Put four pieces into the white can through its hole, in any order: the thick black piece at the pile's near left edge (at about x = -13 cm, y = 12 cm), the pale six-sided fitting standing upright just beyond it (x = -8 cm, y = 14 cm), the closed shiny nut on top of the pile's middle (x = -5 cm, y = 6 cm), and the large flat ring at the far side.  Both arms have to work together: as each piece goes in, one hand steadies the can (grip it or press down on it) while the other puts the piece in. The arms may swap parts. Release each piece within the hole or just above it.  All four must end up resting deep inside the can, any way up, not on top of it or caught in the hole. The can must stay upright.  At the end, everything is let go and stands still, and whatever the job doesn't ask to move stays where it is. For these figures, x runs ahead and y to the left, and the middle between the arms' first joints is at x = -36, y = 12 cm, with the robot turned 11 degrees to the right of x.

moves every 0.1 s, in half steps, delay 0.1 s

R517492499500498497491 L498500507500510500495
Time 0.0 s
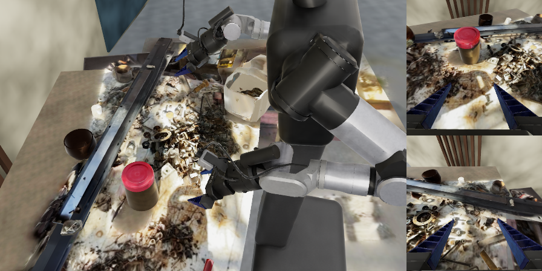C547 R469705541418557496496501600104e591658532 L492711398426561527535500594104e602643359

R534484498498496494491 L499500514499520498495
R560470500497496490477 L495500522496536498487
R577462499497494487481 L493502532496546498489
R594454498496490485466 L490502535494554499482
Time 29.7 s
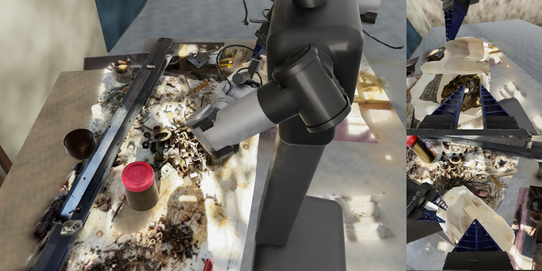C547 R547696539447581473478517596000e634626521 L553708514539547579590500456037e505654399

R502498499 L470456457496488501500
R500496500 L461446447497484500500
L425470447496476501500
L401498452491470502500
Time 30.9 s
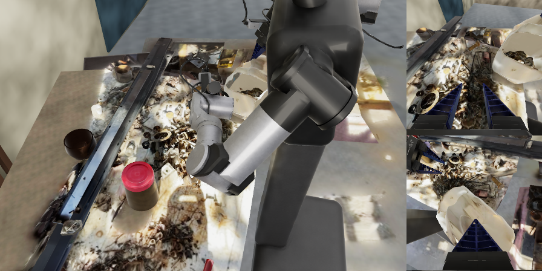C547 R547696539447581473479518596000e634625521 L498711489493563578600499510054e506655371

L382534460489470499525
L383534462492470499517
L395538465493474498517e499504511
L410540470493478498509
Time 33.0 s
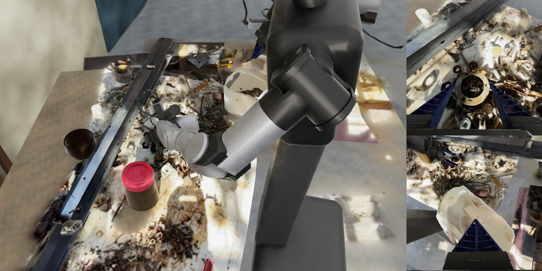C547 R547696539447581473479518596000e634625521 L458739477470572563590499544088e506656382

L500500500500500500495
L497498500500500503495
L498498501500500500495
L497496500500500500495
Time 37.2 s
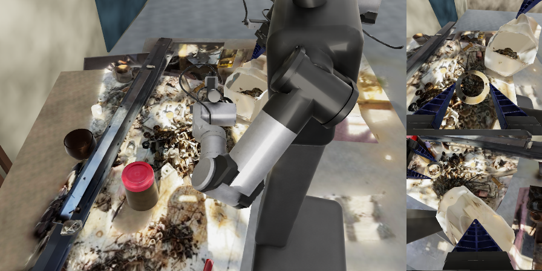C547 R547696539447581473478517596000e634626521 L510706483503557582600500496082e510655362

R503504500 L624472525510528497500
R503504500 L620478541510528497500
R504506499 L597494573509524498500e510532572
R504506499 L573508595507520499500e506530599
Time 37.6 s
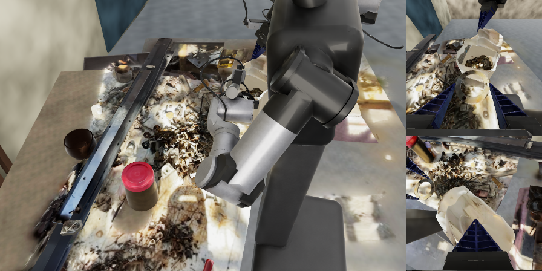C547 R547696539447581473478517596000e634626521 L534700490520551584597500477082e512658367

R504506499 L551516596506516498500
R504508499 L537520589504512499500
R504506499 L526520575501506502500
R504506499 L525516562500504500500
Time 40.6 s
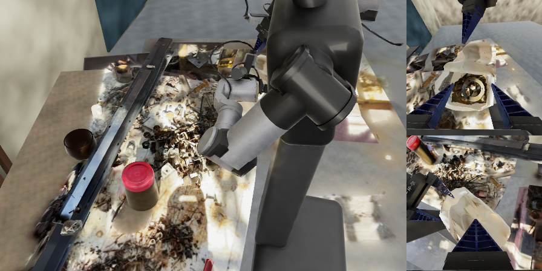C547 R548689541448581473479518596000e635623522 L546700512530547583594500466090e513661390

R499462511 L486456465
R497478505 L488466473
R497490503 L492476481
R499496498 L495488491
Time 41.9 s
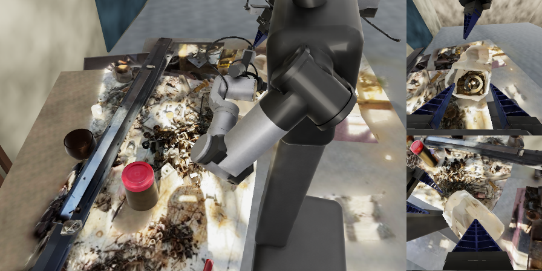C547 R548683543448581473479518596000e635620524 L543692505530547583594500466086e509659383

hold
hold
hold
hold
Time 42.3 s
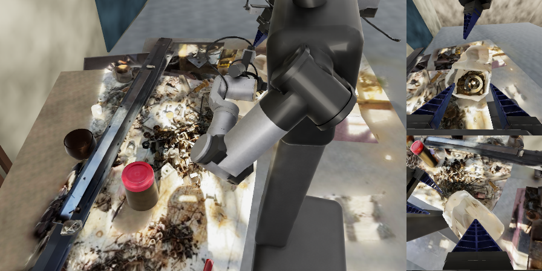C547 R548683543448581473479518596000e635620524 L543692505530547583594500466086e509659383

hold
hold
hold
hold
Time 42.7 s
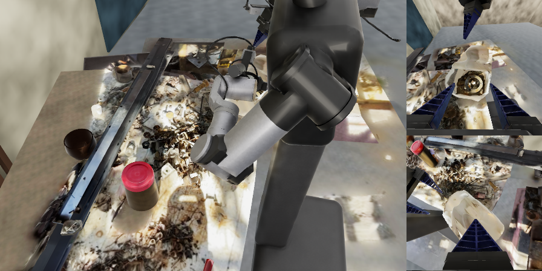C547 R548683543448581473479518596000e635620524 L543692505530547583594500466086e509659383

done
